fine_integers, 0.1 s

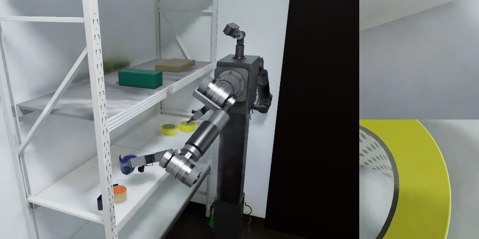R 451 -505 53, 75 0 -66, 0 -100 0, 63. L 447 421 133, 92 1 -39, 12 95 30, 80. Camera -332 1656 900, 35 -87 -34, -93 -37 0
45123,-50483,5262,-28580,-47,-12973,6328,44702,42106,13267,3134,19506,2214,8000

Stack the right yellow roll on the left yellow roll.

45296,-50506,4950,-28567,-37,-12983,6207,44706,42343,13179,3133,19495,2234,8000
